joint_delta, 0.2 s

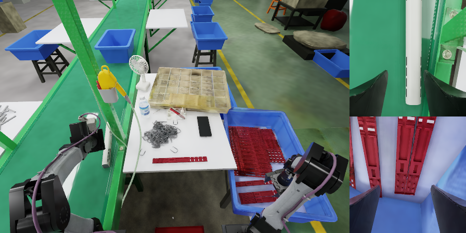R joints -46 118 53 -20 4 35, 214 -516 -90, 2 -11 -99, -99 -16 0, 73. L joints 12 86 55 -12 1 1, 389 388 105, 71 13 -69, 18 -98 0, 51. Camera -94 0 816, 69 -1 -73, -3 -100 -1

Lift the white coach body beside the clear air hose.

R490552497538496531499 L500500500500500500499
